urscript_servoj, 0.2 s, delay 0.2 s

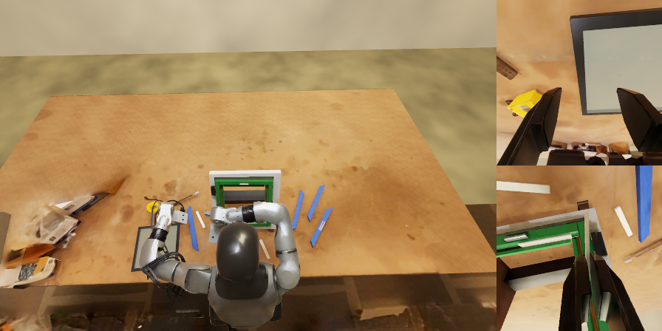R joints -129 -19 85 -1 11 14 75, 225 101 151, 20 9 -97, 13 98 12, 3. L joints -40 79 -27 7 28 12 -89, 245 361 51, -4 31 -95, -100 -3 3, 56. Camera -81 -14 1034, 55 0 -84, 0 -100 0
servoj([-2.2582, -0.3251, 1.4757, -0.0227, 0.2004, 0.2515, 1.3037]) # right
rq_move(247) # right
servoj([-0.6947, 1.3858, -0.4798, 0.1159, 0.4906, 0.2179, -1.5598]) # left
rq_move(80) # left

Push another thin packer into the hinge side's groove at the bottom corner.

servoj([-2.2569, -0.2904, 1.5749, 0.0516, 0.0382, 0.0305, 1.2723]) # right
rq_move(255) # right
servoj([-0.8769, 1.3764, -0.7488, 0.3547, 0.5257, 0.1282, -1.5828]) # left
rq_move(79) # left
